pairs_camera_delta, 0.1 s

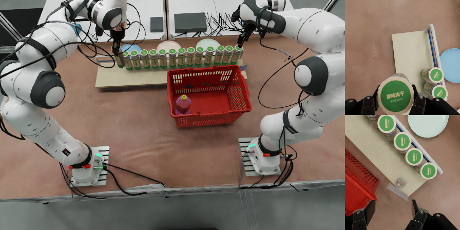R 410 -418 1103, 2 44 90, 66 -68 32, 66. L -311 -363 1067, -27 40 88, 7 -90 43, 54. Camera 1165, -2 -44 -90

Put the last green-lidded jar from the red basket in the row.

R: position x=+0 y=+0 z=+0 grip=-1 | L: position x=-19 y=-11 z=+20 rotation rx=-0.4 ry=-3.2 rz=-9.9 grip=-40
